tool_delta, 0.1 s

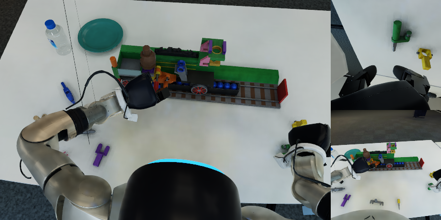R 389 608 181, 63 78 -7, -8 15 99, 33, tips -16 58 133, -16 99 130, -51 38 63. L -32 607 359, 28 74 61, 95 -31 -5, 12, tips 3 70 124, 4 89 130, 43 37 57. Camera 699, 0 90 44, 100 0 0

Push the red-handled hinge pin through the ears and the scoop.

R500500500500500500507t500501500i500500500 L510500505500502499488i500500500
